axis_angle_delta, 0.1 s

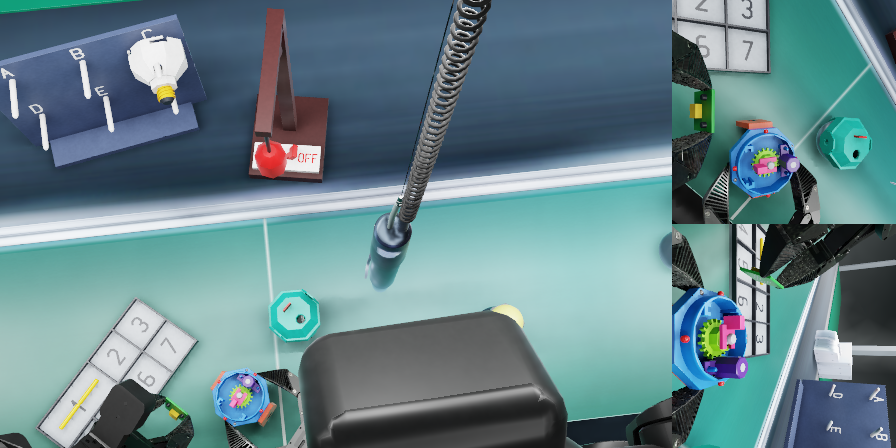R 166 187 47, 62 74 -26, 77 -64 0, 79. L 149 276 94, 37 -36 -86, -67 -74 2, 39. Camera 69 50 1217, 29 -3 -96, -11 -99 0

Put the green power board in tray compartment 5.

right rotation: -0.94 0.33 -0.11 0.1; gripper: 6.6
left position: 0.6 3.1 -0.7; rotation: 0.76 0.62 0.18 5.8; gripper: 3.2
